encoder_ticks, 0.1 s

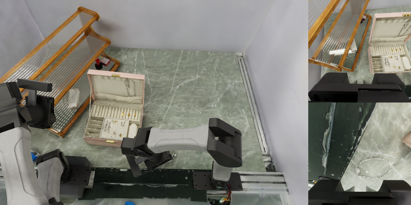R joints 79 102 69 -72 9 -35, 92 -102 66, 10 -28 -95, 91 41 -2, 30. L joints 28 38 49 -68 21 28, 147 326 239, 62 -11 -77, -16 -99 1, 16. Camera -183 -2 922, 52 -3 -85, 1 -100 4
2946,3207,2833,1227,2150,1653,30,2371,2479,2610,1280,2291,2365,16

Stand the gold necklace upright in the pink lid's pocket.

2966,3172,2812,1225,2170,1618,29,2371,2479,2610,1280,2291,2365,16
